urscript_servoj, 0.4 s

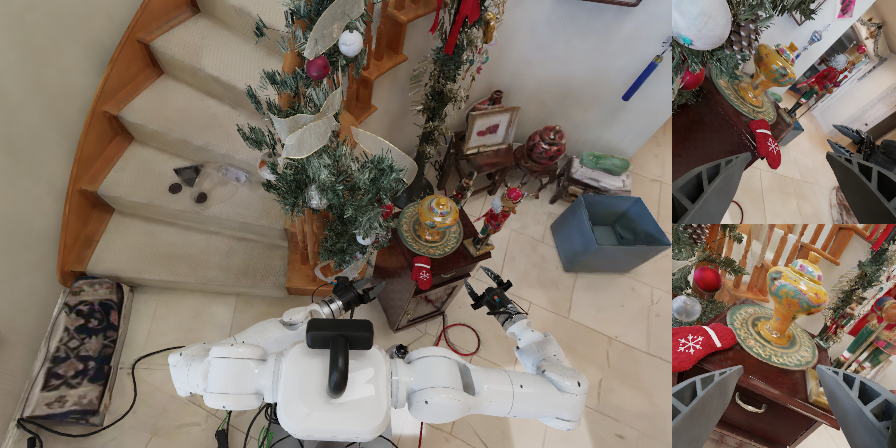R joints 75 9 -127 -70 51 -50 9, 426 -473 118, 89 36 -30, 46 -78 43, 64. L joints 78 -51 -25 -108 -73 -8 4, 376 -121 148, 59 -78 -19, -49 -53 69, 63. Camera -157 3 1382, 52 1 -85, 4 -100 1
servoj([1.3008, 0.1500, -2.2113, -1.2303, 0.8833, -0.8765, 0.1502]) # right
rq_move(68) # right
servoj([1.3681, -0.8928, -0.4417, -1.8794, -1.2721, -0.1445, 0.0769]) # left
rq_move(69) # left

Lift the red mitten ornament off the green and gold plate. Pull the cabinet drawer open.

servoj([1.3644, 0.2212, -2.2045, -1.1951, 0.5609, -0.7943, 0.0052]) # right
rq_move(85) # right
servoj([1.3577, -1.1150, -0.4329, -1.6865, -1.3772, -0.1244, 0.1133]) # left
rq_move(85) # left
